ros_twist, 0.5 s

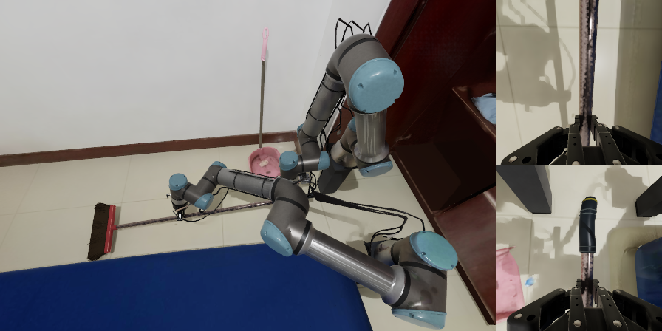R 296 -105 243, -15 12 -98, 4 99 12, 21. L 852 -122 150, 19 11 -98, 5 99 12, 21. Camera 564 330 1266, -7 -54 -84, -99 13 0

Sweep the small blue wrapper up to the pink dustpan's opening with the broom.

right_twist: {linear: {x: 0.001, y: 0.013, z: -0.059}, angular: {x: -0.01, y: -0.05, z: -0.02}}
right_gripper: {position: 0.000}
left_twist: {linear: {x: 0.006, y: 0.005, z: -0.030}, angular: {x: -0.02, y: -0.06, z: -0.02}}
left_gripper: {position: 0.000}
